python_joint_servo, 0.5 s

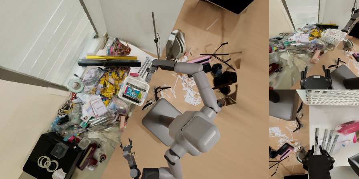R joints 85 31 -118 -58 17 5 55, 543 -228 25, 12 4 -99, 94 31 12, 24. L joints 45 17 -58 -119 -13 25 -70, 259 426 154, 74 -32 -59, -40 -92 -1, 70. Camera 395 158 1406, 10 -10 -99, -74 -68 0
right.servo_j([1.486, 0.543, -2.065, -1.016, 0.304, 0.091, 0.955])
right.gripper.move(0.024)
left.servo_j([0.779, 0.304, -1.020, -2.081, -0.219, 0.443, -1.222])
left.gripper.move(0.070)

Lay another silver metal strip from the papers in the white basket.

right.servo_j([1.461, 0.378, -2.055, -0.888, 0.365, 0.150, 1.102])
right.gripper.move(0.029)
